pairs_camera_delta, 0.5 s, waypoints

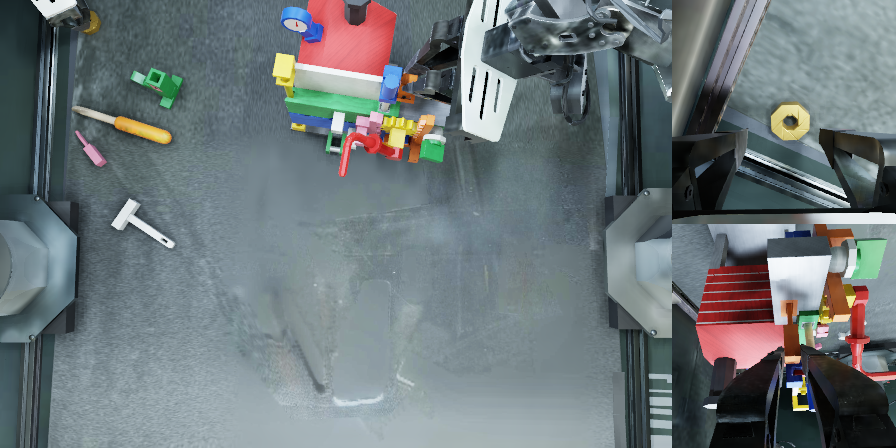R 83 -150 512, -48 -1 88, -18 98 -8, 11. L -378 -315 707, 0 9 100, 45 89 -8, 54. Camera 719, -1 -8 -100

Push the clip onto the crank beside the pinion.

R: position x=+0 y=+1 z=+3 rotation rx=-0.1 ry=-0.2 rz=-0.4 grip=-11 | L: position x=+0 y=+0 z=+0 rotation rx=+0.0 ry=+0.0 rz=+0.0 grip=+1
